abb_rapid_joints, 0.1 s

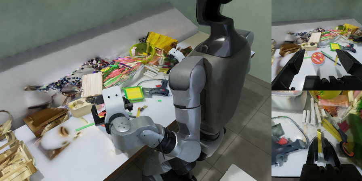R joints -2 -30 3 -37 53 66 -25, 255 -143 32, 67 16 -72, 23 -97 -1, 10. L joints 16 18 73 -38 -20 44 -84, 164 278 177, 89 -37 -28, -38 -93 1, 82. Camera -208 511 608, 55 -51 -67, -68 -73 0
T_ROB_R: MoveAbsJ [-2.0,-30.4,3.3,-36.6,52.9,65.9,-24.7], vmax, fine, tool0;
T_ROB_R: g_MoveTo 9.6;
T_ROB_L: MoveAbsJ [16.0,18.5,73.0,-37.9,-19.8,43.8,-83.6], vmax, fine, tool0;
T_ROB_L: g_MoveTo 82.2;

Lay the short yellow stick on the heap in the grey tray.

T_ROB_R: MoveAbsJ [-4.1,-31.8,2.0,-37.5,55.6,68.6,-24.0], vmax, fine, tool0;
T_ROB_R: g_MoveTo 0.0;
